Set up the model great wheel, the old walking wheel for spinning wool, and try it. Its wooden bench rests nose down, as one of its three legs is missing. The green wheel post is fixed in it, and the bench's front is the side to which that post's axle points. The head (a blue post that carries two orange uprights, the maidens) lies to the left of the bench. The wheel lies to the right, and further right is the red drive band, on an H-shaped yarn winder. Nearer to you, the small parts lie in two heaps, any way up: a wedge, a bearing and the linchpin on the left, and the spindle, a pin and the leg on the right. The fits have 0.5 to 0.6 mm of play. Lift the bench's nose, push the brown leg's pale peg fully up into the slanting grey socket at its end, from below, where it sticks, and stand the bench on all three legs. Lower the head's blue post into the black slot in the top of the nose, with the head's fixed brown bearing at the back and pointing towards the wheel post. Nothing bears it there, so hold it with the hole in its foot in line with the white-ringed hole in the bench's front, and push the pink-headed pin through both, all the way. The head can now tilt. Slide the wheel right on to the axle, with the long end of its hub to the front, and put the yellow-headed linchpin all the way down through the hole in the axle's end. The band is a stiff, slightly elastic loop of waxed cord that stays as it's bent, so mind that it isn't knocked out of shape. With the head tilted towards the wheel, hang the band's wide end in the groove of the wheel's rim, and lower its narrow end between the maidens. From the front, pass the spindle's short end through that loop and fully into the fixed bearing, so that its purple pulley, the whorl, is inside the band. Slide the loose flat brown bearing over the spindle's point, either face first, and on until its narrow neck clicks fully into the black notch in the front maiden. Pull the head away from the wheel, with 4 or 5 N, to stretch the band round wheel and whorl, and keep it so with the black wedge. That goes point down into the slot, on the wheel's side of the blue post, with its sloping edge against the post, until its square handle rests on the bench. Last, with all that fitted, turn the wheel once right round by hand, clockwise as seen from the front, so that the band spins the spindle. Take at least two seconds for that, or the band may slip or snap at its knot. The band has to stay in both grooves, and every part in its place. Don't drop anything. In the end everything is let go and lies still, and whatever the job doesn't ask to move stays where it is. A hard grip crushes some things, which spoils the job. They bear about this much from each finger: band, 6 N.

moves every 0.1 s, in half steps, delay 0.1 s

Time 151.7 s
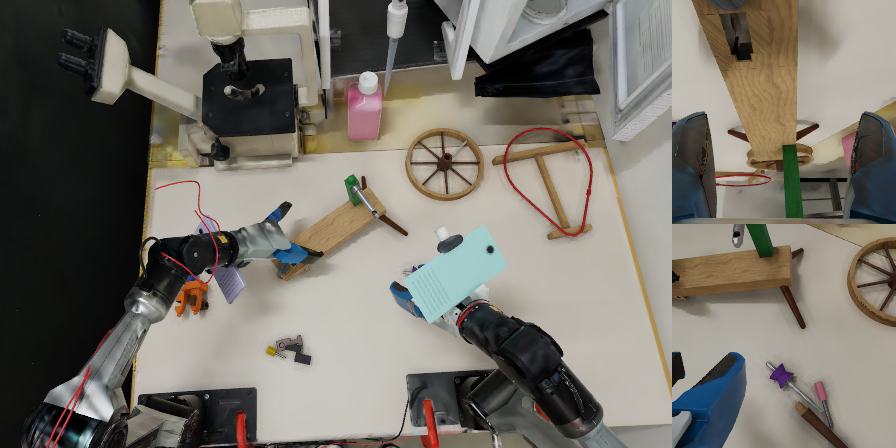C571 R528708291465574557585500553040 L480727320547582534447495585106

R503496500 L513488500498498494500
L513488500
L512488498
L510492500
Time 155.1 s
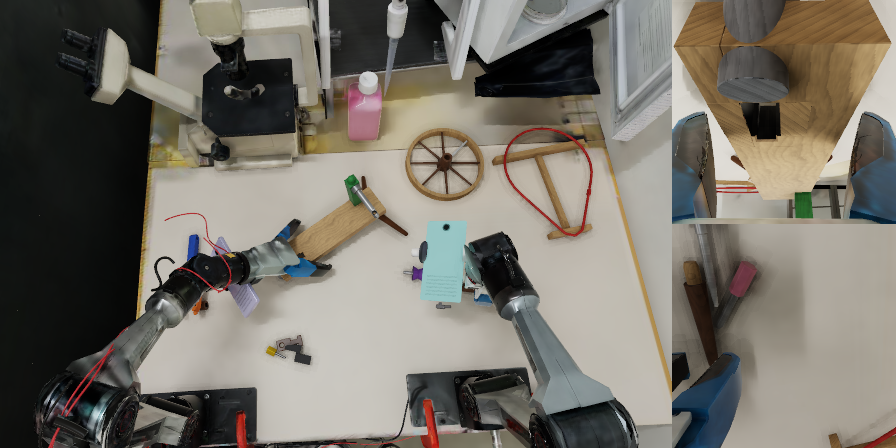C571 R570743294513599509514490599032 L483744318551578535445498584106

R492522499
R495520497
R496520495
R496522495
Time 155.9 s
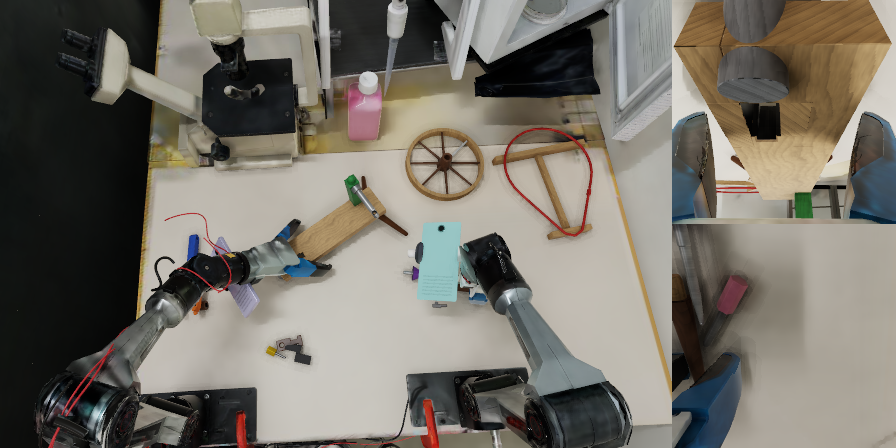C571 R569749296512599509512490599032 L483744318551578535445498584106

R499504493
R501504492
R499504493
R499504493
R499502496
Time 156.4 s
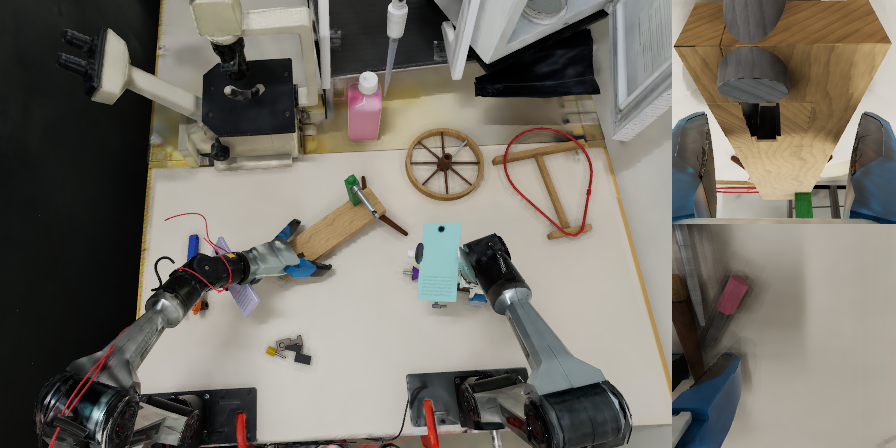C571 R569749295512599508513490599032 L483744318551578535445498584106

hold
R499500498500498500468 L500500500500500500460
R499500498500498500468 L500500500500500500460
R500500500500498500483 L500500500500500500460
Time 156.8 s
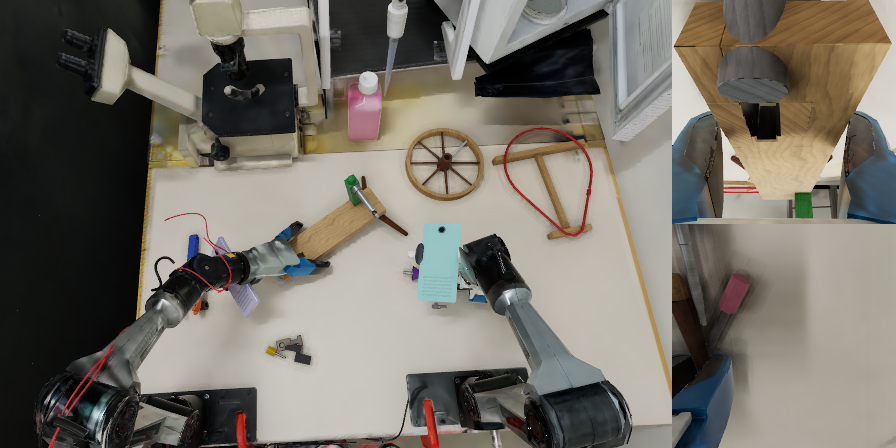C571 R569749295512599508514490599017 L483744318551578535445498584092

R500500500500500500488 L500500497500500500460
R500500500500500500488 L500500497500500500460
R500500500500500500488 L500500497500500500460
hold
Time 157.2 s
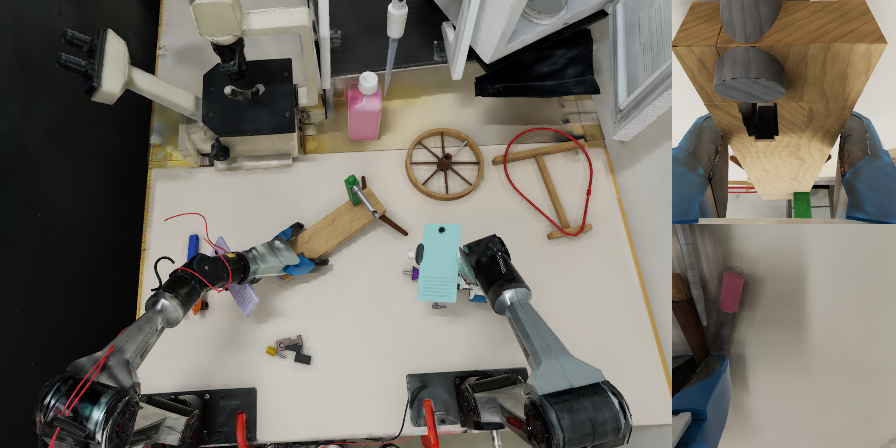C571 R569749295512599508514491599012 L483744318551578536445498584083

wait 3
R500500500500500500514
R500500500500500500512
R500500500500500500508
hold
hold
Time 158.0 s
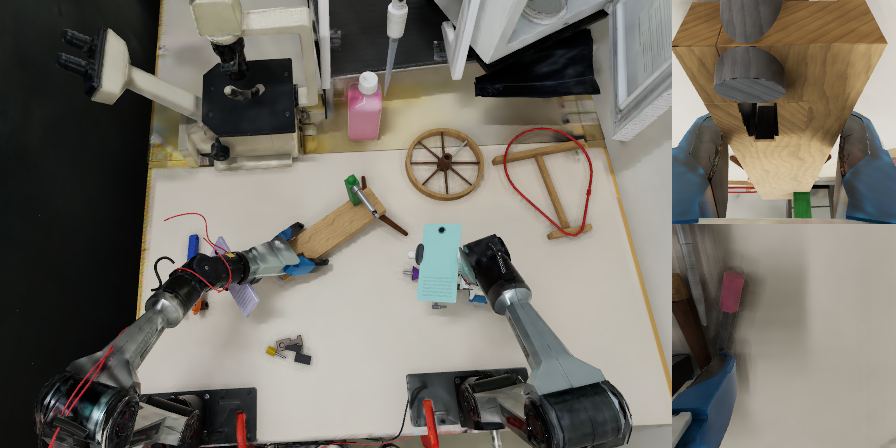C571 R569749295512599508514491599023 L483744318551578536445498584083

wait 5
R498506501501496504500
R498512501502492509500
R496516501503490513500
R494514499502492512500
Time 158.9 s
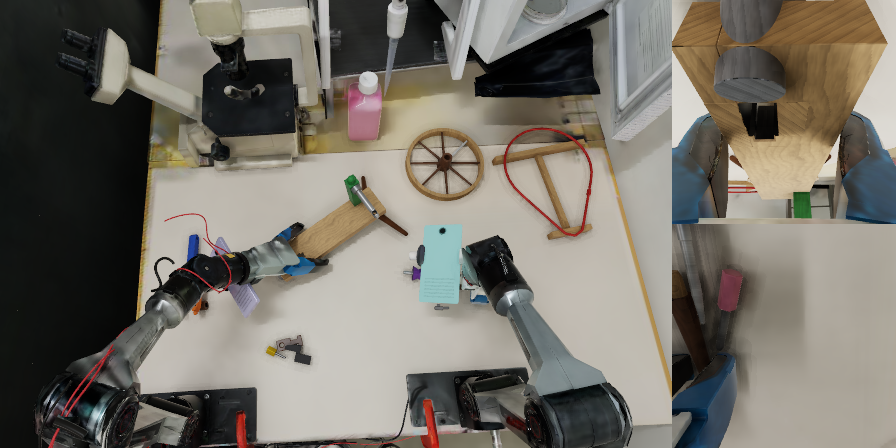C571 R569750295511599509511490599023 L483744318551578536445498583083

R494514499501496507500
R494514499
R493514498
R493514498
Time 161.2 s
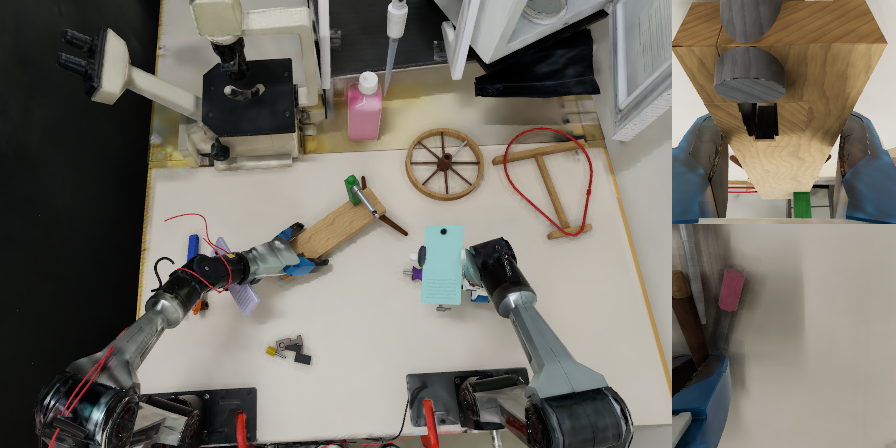C571 R569750295510599509510490599012 L483744318551578536445498583083

R498498501500500500488
R500498500500500500488
hold
hold
hold
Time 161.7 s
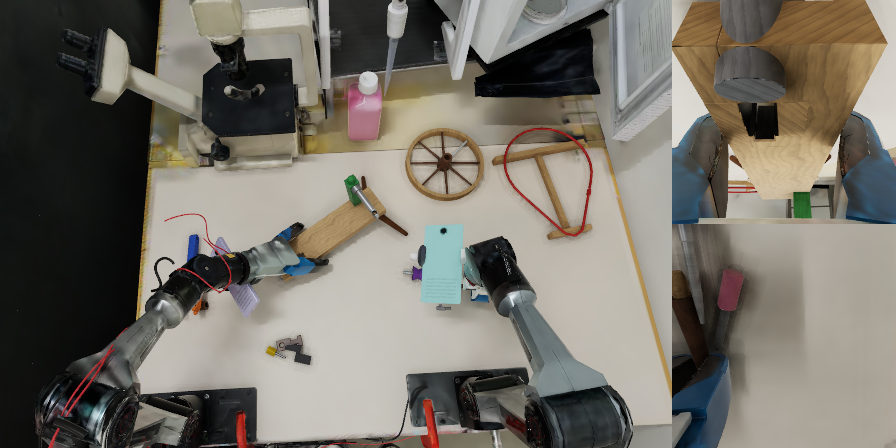C571 R569750295510599509510490599012 L483744318551578536445498583083

hold
R490480498501502502490 L500488500
R482458494504502505490 L500476500498500501490
R437460476507502515490 L500464503
R398474459510504525490 L501452504498500501490
R369490449510506535490 L505442506
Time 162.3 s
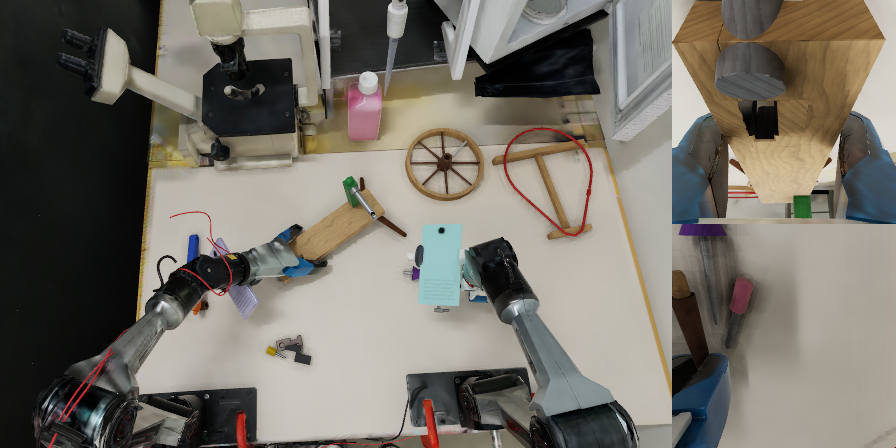C571 R564744294507599512510487599012 L481744317549580534445498583082

R362502439507508541490 L509432511502500499490
R358506442504506543490 L517420517500500500490
R356504449505506545490 L526410526501500502460
R354498453502508547490 L532402531501498504460
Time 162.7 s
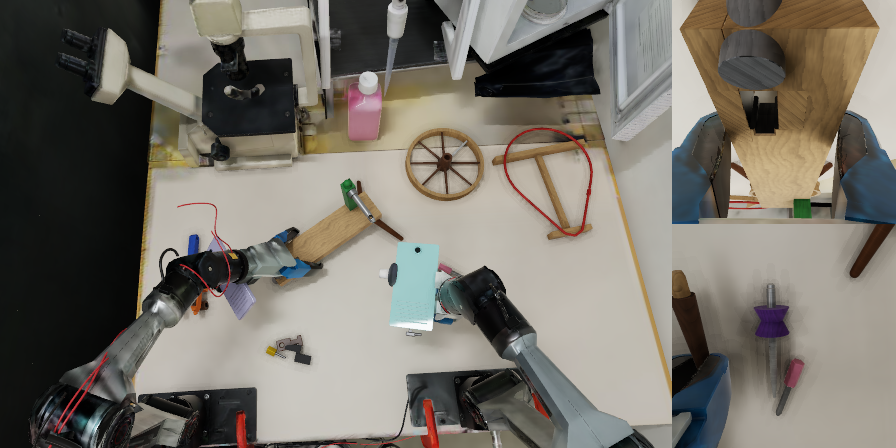C571 R542744284487598515515487598012 L480742315545584530445500584078

R354496453500510548490 L536398532501498504460
R354490453497512551490 L540396537503498503490
R353486454496516552490 L541398539503500503490
R355478457491520553490 L545398541504498502490
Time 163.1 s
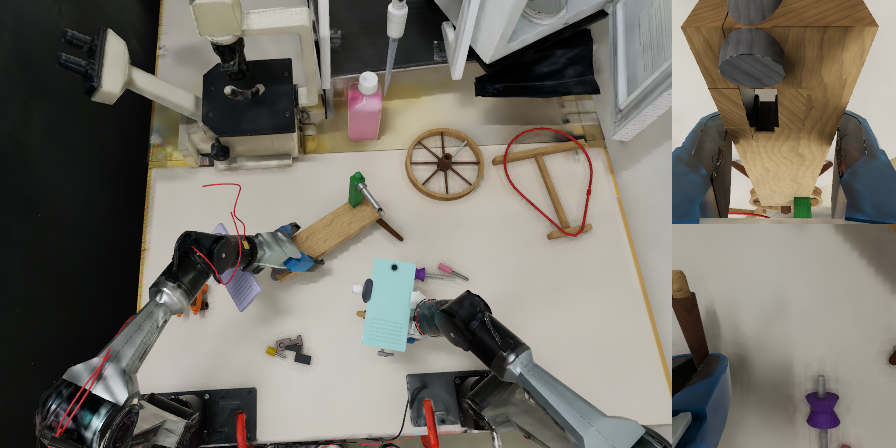C571 R519744276463592515520492598012 L481736315536590523446500584077

R353472461490524554490 L551396544506498501490
R354464468485532555490 L555394546506498498490
R355462475481538556490 L557394549507498497490
R355462495477552554490 L553406547511498491490
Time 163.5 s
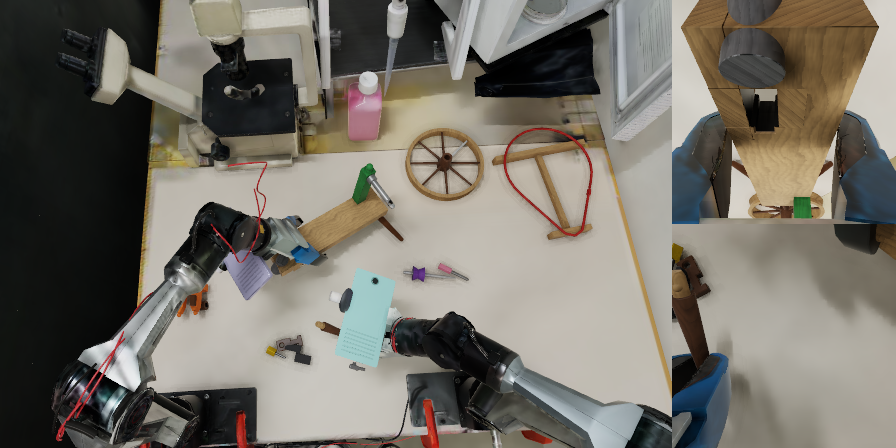C571 R496740268440579515532506595012 L482731317527595516446501584077

R358462514475564556490 L548416544514498486490
R374470544476578553490 L547424542519498482490
R391478569476586550490 L544428542519498482490
R421492597487594544490 L544428542519498482490
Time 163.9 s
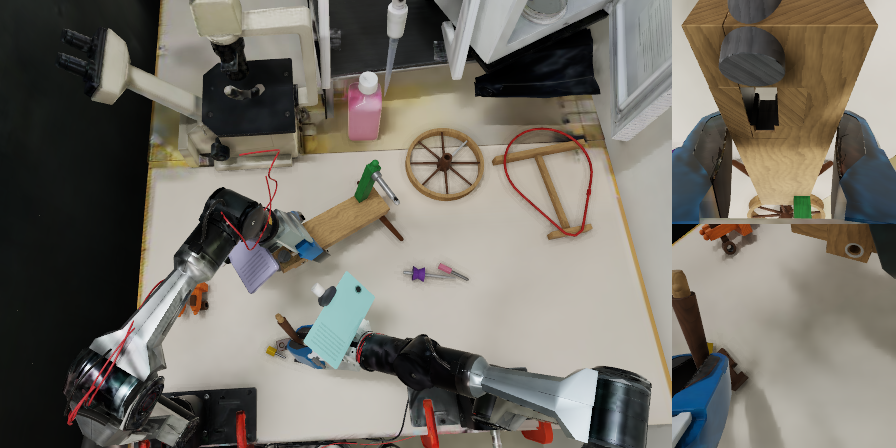C571 R472736268427563527555529578012 L483729317524596514446501584076

R438496611493598542490 L544428542519498482490
R459494615503598542490 L541432542519498482490
R476496614509598544490 L537438540517498483490
R491498597518592547490 L530450535517500486490
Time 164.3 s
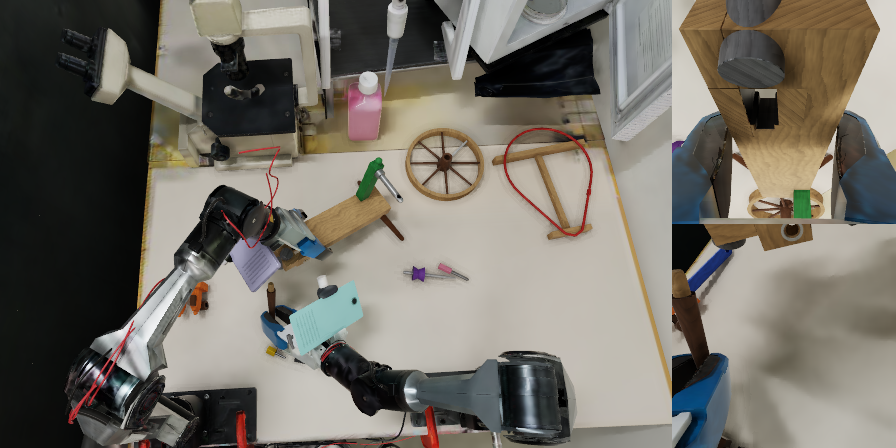C571 R461739282439551560579545542012 L485726318525596515445501584075

R501500584524590550490 L520466525512500490460
R507490556520560535490 L512476521511500494460
R512480534515534522490 L507482518509500495460
R513476520509514511490 L505486516507500497460
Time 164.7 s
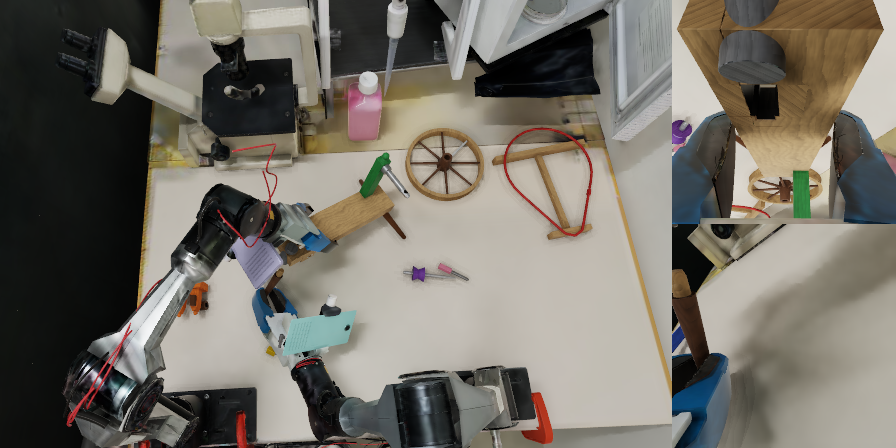C571 R459743292461535585580559513012 L488722320529594518445501583071

R510476515508508507490 L503490513506500498490
R507480512507506505490 L500494510
R507482512505506503490 L498500507
R506484511504504505490 L497500505
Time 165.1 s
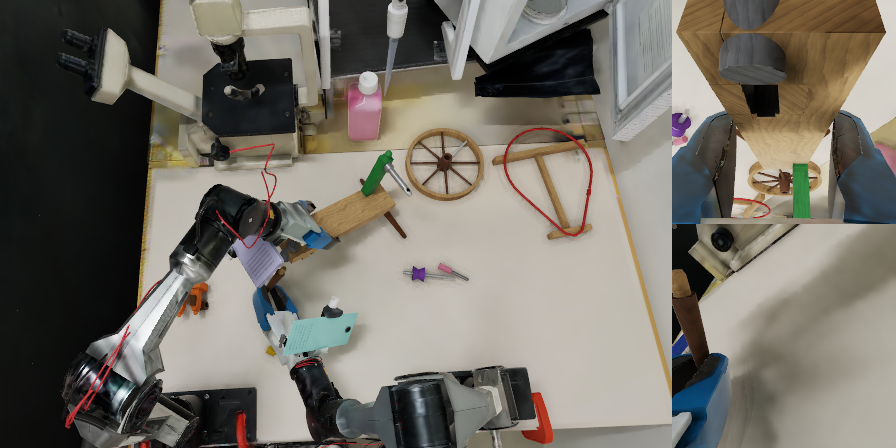C571 R459741294463532587579560512012 L489721321531593520445500583070

R505490506 L497500505
R503494503 L497500505
L498500504
L498500504
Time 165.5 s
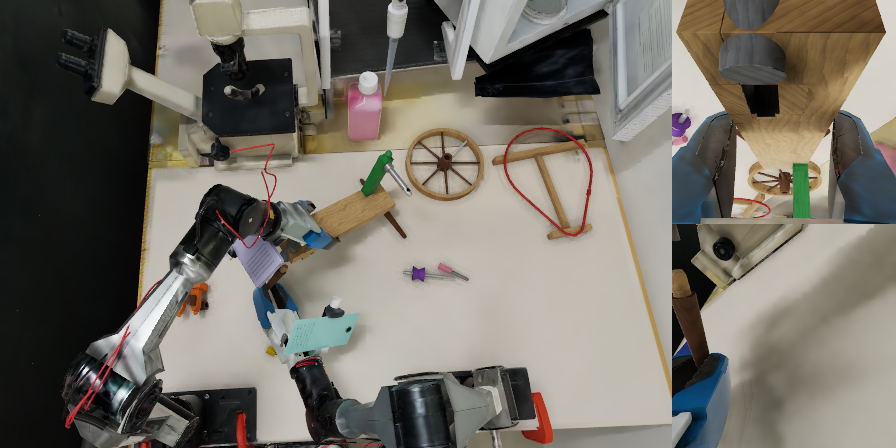C571 R460740295464530588578561511012 L489721321531593520445500583070

L498500504
L498500504
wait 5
R497494505
R496488511499500498490
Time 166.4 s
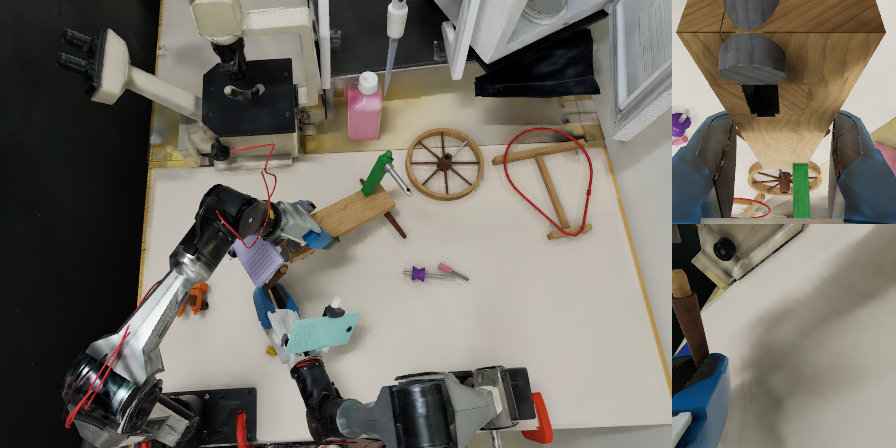C571 R460740295463530588578561512012 L489721321531593520445500584070

R494482518
R493482521497498497490
R491490515 L496504495
R489496506 L496504495
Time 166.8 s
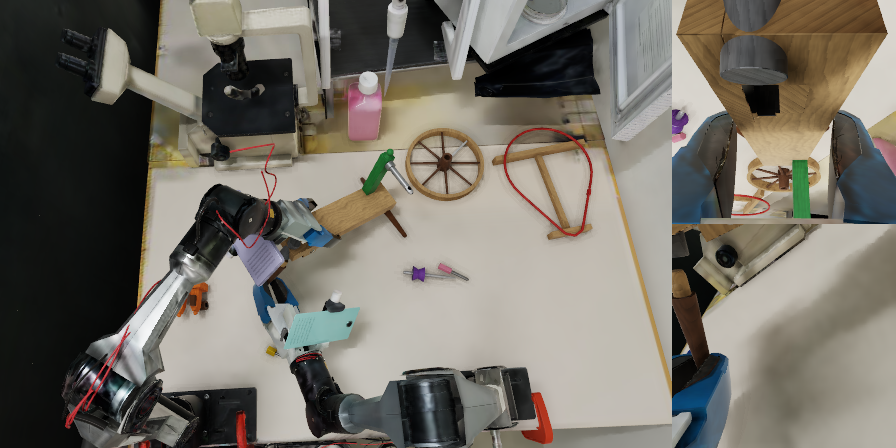C571 R460737297464530588578561511012 L490720322531592522445499584069

R490502500 L496504495
R492502499 L498504494
R492502499 L498504494
R493500501 L498504494
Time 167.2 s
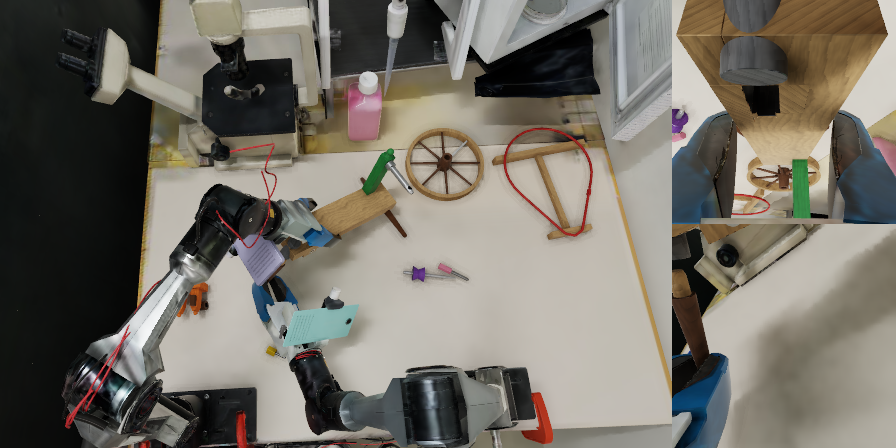C571 R460737297463531588579561512012 L490720322531592522445499584069

R496500501 L496504495
L496504495
L496504495
L498504494
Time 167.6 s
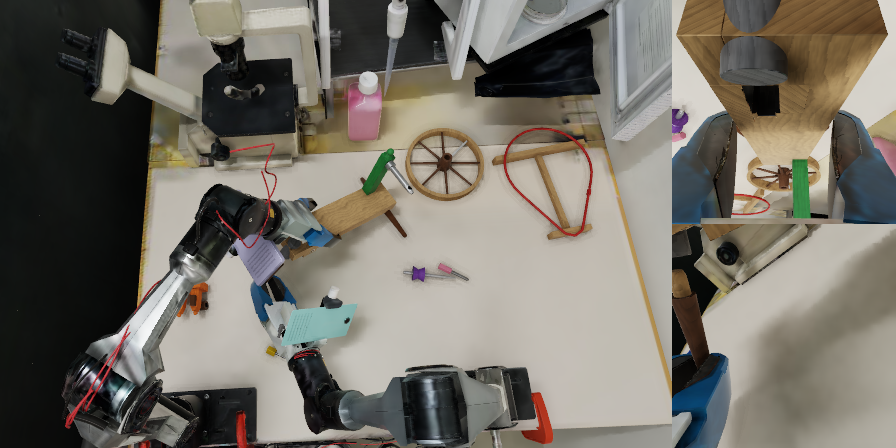C571 R459737298463531587579561511012 L490720322531592522445499584069

L498504494
L496504495
L496504495
L497504497
L497504497
L497504497
L497504497
L497502497
L497502497
L499502496
L497502497
L497502497
L497502497
R503494503 L497502497
R505490509
R505490509
R504496505
hold
R504504499
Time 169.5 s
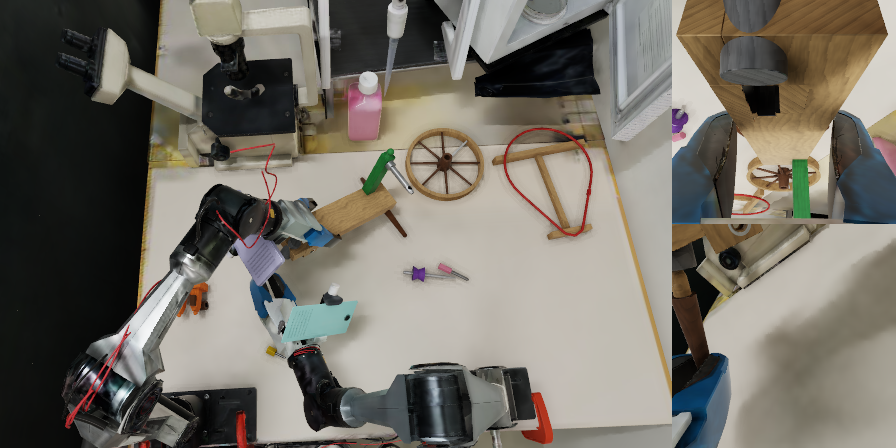C571 R459735299463531588578562511012 L490720322531592522445499584069

R504504499
R504504499
R504502499
R504502499
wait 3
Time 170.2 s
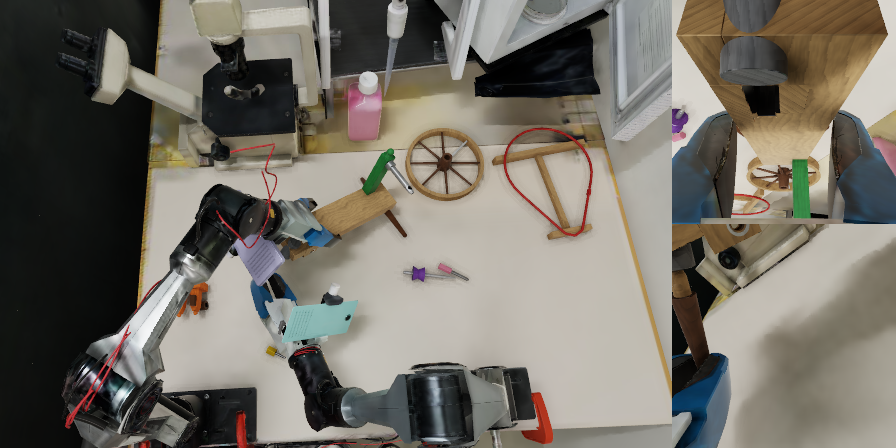C571 R459735299463531587578561511012 L490720322531592522445499584069

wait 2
R503500500
R506498501
R507494502
R507490505
R505492503
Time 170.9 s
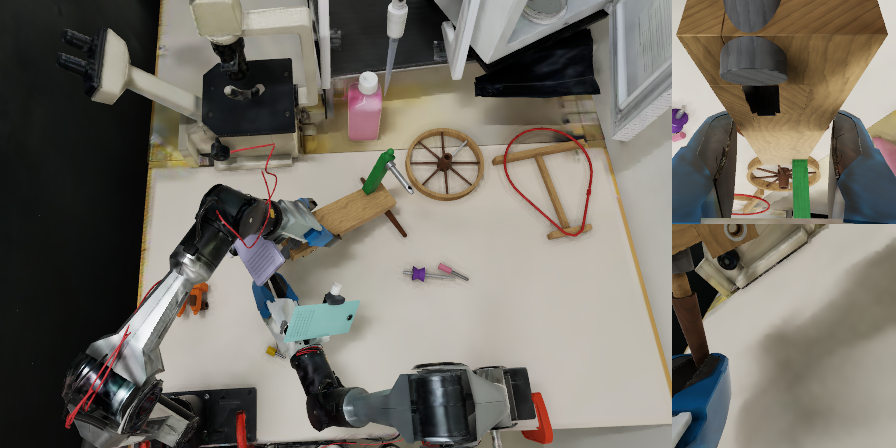C571 R460735299463531587578561511012 L490720322531592522445499584069

R504496505
R503498503
R503498503
R503498503
R501496504
R501498504
hold
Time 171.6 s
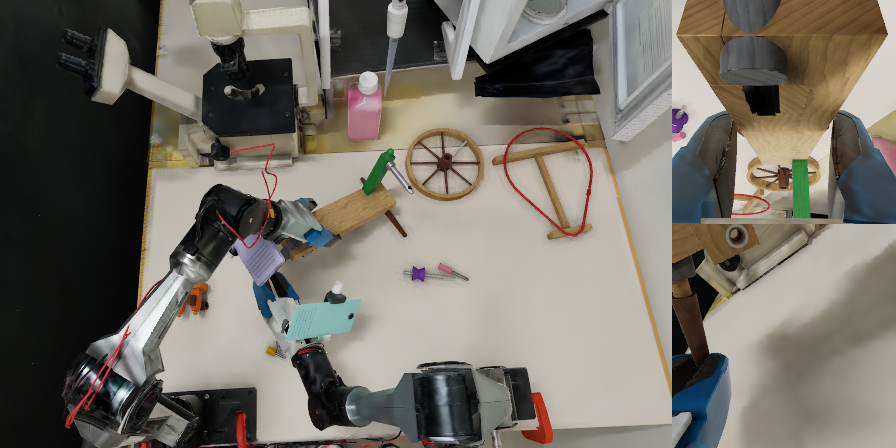C571 R461734299463532587578561511012 L490720322531592522445499584069

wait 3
R504492502
R508486507
R507488505
R507490505 L499504498
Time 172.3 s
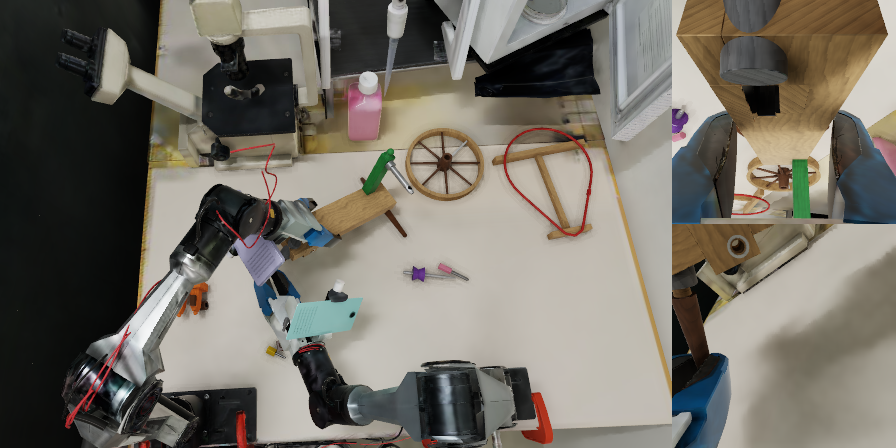C571 R461733300463532587578561511012 L490720322531592522445499584069

R509486505 L497506497502500499490
R512482508 L497506497503500497490
R510484510 L495510497503500495490
R506488508 L495512497505502493490
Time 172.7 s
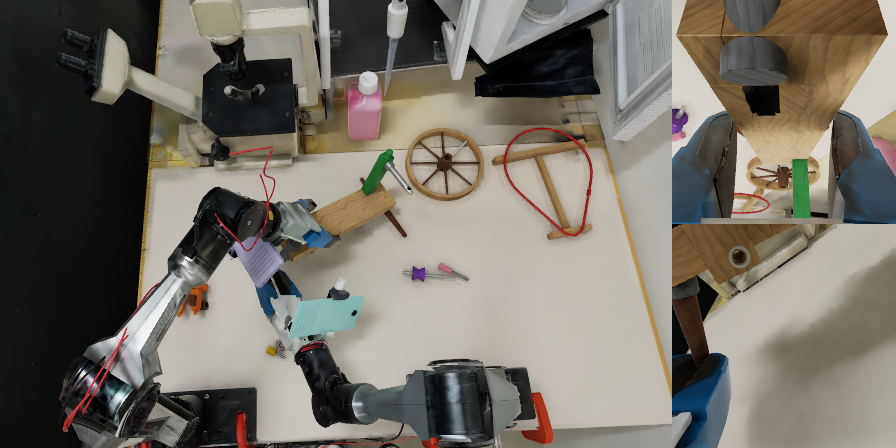C571 R462733299462533586579561512012 L489720322532592523445499583069

R506486511504504502490 L496510498
R507482512505506503490 L497506500
R508478514507506505490 L499504498
R508478514507506505490 L499504498
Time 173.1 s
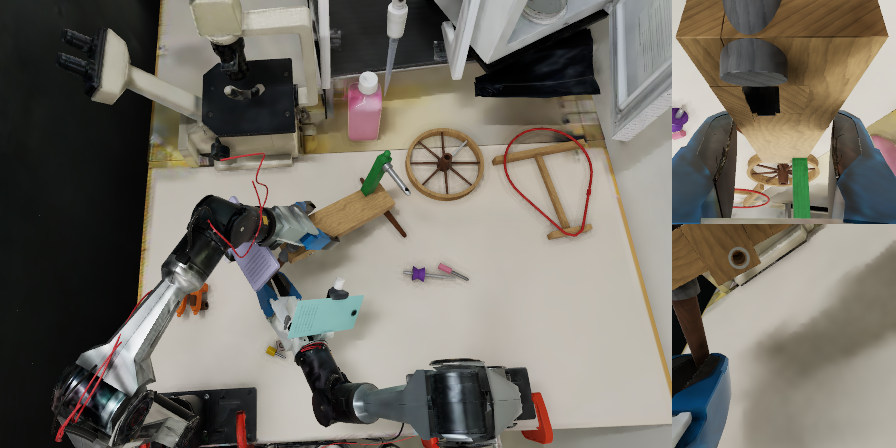C571 R462734299461535585579560512012 L489721322535591524445499583069

R508480514505506503490 L499504498
R507480512505506503490 L499506498
R506484511504504502490 L499508498
R505486509 L497508497
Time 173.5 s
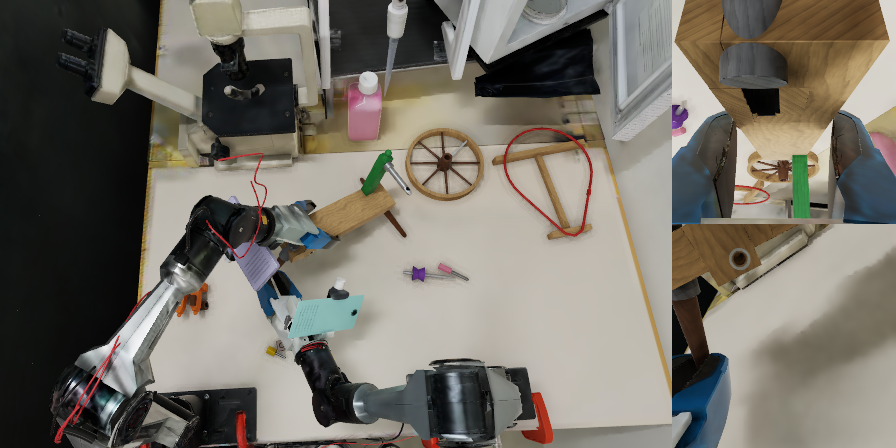C571 R462733299461534586579560512012 L489720322536590525445499583069

R505490506 L496510495
R505490506 L497510497
R503492507 L497510497
R502492506 L497510497
R504492505 L497508497
R504494505 L497508497
R502494506 L497508497
R501494504 L497508497
R503494503 L497508497
R503496503 L497508497
R503496503 L497508497
R503496503 L497506497
R503496503 L497506497
R501496502 L497506497
R503496503 L497506497
R501498504 L497506497
R501498502 L497504497
L499504498
R501498502 L499506498
R501498502 L497504497
R501498502 L499504498
R501498502 L499504498
R501498502 L499504498
L499504498
R501498502
R500498503
R501498502
R503498503
R503498503
R501498502
R500498500 L500502500
R500498500500500500516
R500498500500500500516
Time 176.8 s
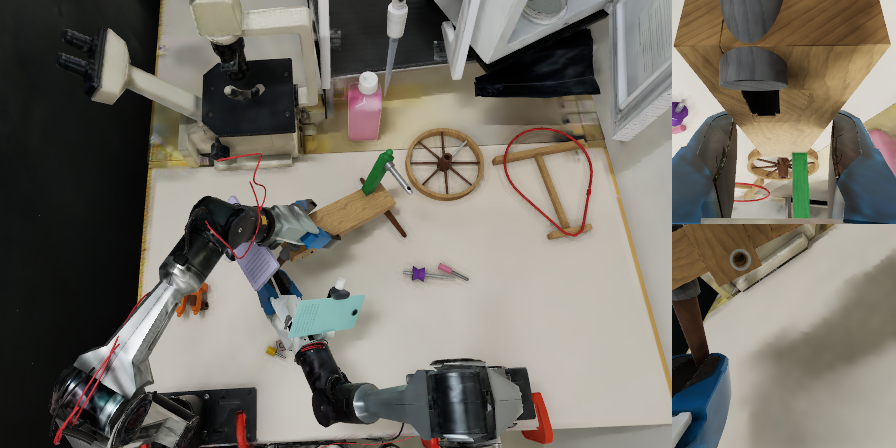C571 R462732300462533587579560512013 L490720322536590525445499583069

R500500500500500500512
R480538472491490495500 L507488505
R475544466488486492500 L512482506503498495490
R475544466487486493500 L511482507503498495490
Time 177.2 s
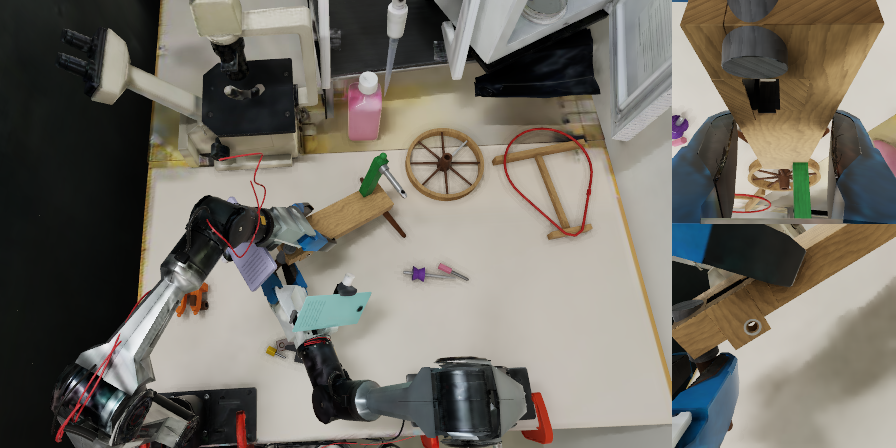C571 R465726304467526591577563510027 L488722321534591523446499584068

R475542469488486494500 L511484507503498495490
R476540470488488494500 L511486507503498495490
R480540472488488494500 L511484507503498495490
R483534475491490495500 L509486505
R486524483493492495500 L508486507
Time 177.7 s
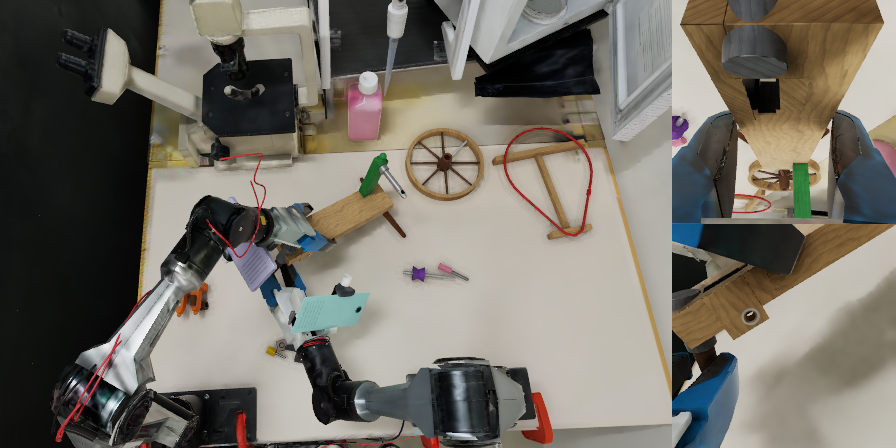C571 R464727303465528589578562510027 L488723321534591523446499584068

R492514491496496498500 L508488507
R497508497 L508488507
L507488505
L507488505
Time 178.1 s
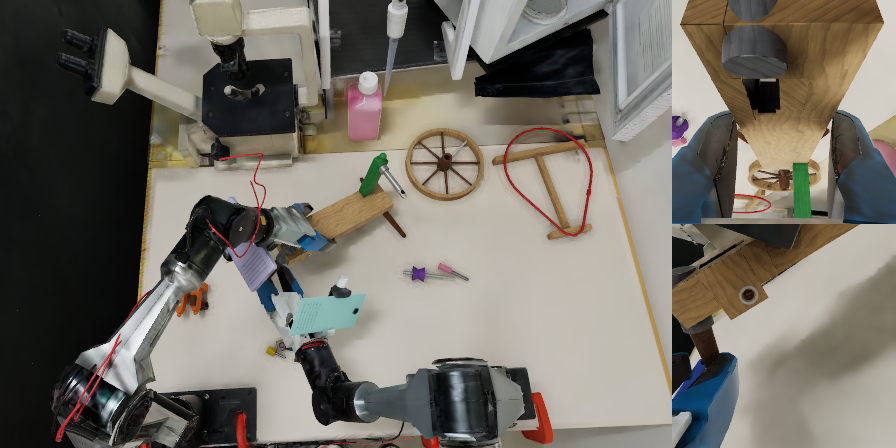C571 R463730301463532587578561511027 L488723321534591523446499584068

L507490505
L505490506
L505490506
L504492505
L505492503
L504492505
L504492505
L504494505
L505494503
L504494505
L504494505
L503494503
L503494503
L503494503
L503494503
L503496503
L503496503
L501496504
L503496503
L503496503
L501496502
L500496503
L500496503
L501498502
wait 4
R510492477499498498500
R521484453496496498500
R530478438493496498500
R537474437493496498500
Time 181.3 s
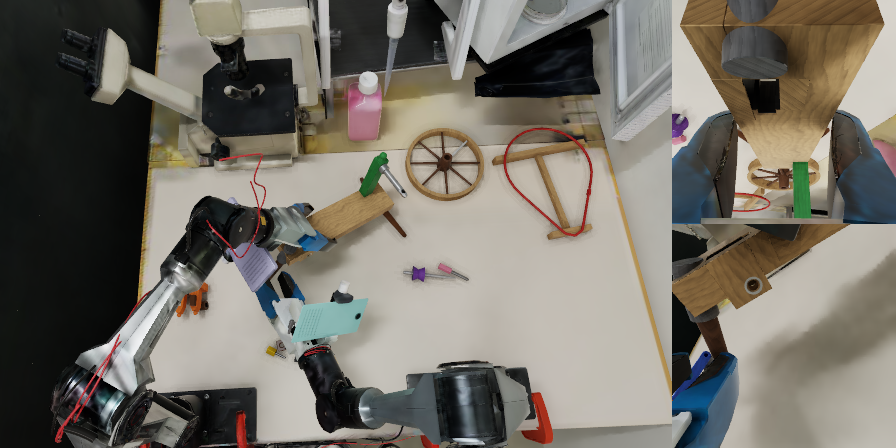C571 R464730296461533586578561512027 L488722321534591523445499584068

R557484478492476486500
R572494517491456476500
R601520527496436457500 L493510501503504497490
R614538511505420442500 L486518501507506492490
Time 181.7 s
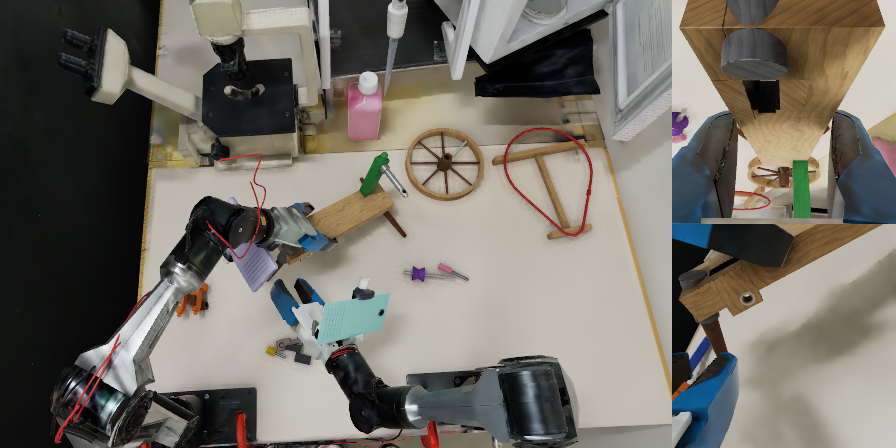C571 R474726294452540578580556520027 L488722321535591524445499584068

R618546490517414428500 L482524499510508490490
R618546477524414422500 L479526499510508490490
R621532485532416415500 L487520500507506492490
R631522497535418413500 L494512499503506497490
